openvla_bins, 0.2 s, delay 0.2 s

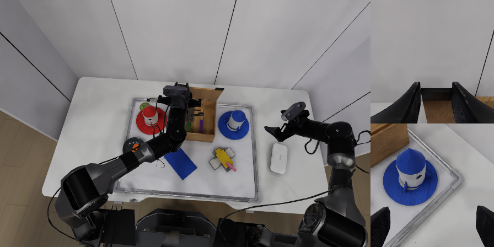R 339 -10 744, -40 -20 90, 74 -65 18, 85. L -12 -132 711, 9 -80 59, 100 10 -3, 30. Camera 876, 1 -40 -92

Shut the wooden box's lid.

128 128 127 128 128 128 219 126 152 134 124 128 128 63
